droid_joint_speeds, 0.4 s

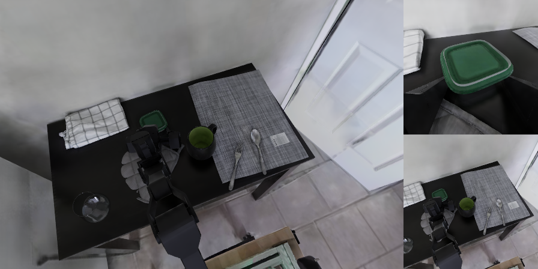R joints 8 137 77 31 19 10, 591 30 16, 87 -20 -46, -22 -97 0, 85. Camera 150 0 768, 44 -15 -89, -33 -94 0

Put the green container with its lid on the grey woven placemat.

[-0.01, 0.06, 0.10, -0.03, -0.02, -0.01, 0.00]
